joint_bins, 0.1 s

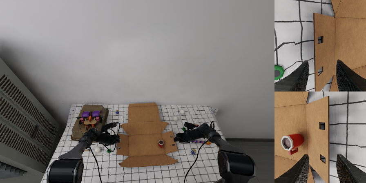R joints -7 95 -49 38 51 -35, 293 -225 84, 12 48 -87, 5 -88 -47, 36. L joints 1 88 -40 -47 43 28, 276 194 88, 19 -45 -87, 6 -88 47, 37. Camera -67 48 936, 69 1 -73, 1 -100 0

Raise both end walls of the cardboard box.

131 132 129 132 121 126 94 125 133 130 122 124 133 92
